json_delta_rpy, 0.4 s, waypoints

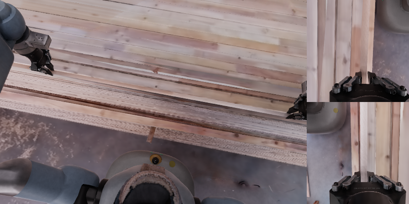R 387 -457 828, -10 0 -100, 100 0 -10, 16. L 384 462 830, -9 -1 -100, -100 -1 9, 16. Camera 140 8 1628, 25 5 -97, 19 -98 0

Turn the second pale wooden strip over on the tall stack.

{"right": {"position": {"x": 10.1, "y": -2.1, "z": -11.4}, "rotation": {"roll": 0.0, "pitch": 11.6, "yaw": -0.3}, "grip": 0.00}, "left": {"position": {"x": 10.6, "y": 0.6, "z": -14.2}, "rotation": {"roll": -0.5, "pitch": 12.2, "yaw": -0.4}, "grip": 0.00}}
